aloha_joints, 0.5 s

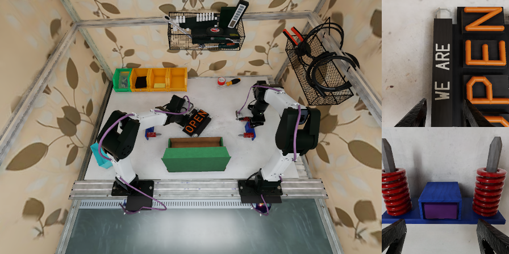R joints -1 105 78 -64 0 -90, 331 -309 85, -1 0 -100, 100 0 -1, 62. L joints -33 108 64 -13 3 4, 379 56 60, 45 -33 -83, -60 -80 -1, 34. Camera -114 -4 840, 49 3 -87, 0 -100 -4
[-0.576, 1.876, 1.118, -0.221, 0.047, 0.064, 0.36, -0.010, 1.840, 1.361, -1.110, 0.001, -1.578, 0.67]

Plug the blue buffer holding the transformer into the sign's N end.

[-0.565, 1.896, 1.095, -0.158, 0.057, 0.070, 0.36, -0.010, 1.840, 1.361, -1.110, 0.001, -1.578, 0.67]
